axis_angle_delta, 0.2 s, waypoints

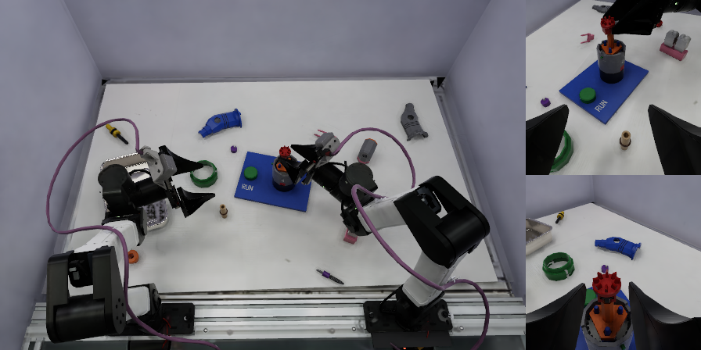R 364 -31 168, 67 73 12, 74 -68 2, 46. L 283 178 182, 39 -92 0, -92 -39 1, 85. Camera -155 47 969, 50 -1 -87, -1 -100 1

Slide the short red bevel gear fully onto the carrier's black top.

right position: 0.2 0.2 0.3; rotation: -0.54 0.07 -0.84 0.4; gripper: 4.8
left position: 0.0 0.0 0.0; gripper: 8.6
